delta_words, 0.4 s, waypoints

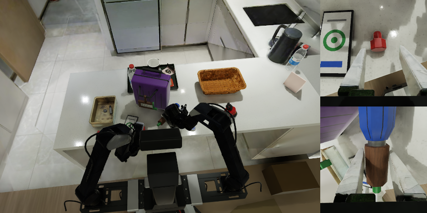R 8 954 544, -39 74 54, 52 66 -53, 35. L -126 970 458, 15 60 78, 98 2 -20, 49. Camera 1018, -2 83 55, 100 2 0

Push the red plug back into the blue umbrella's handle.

R right 0 tipaway 0 close 35 L left 5 down 2 near 2 tipaway 1 ccw 2 tipright 1 open 1
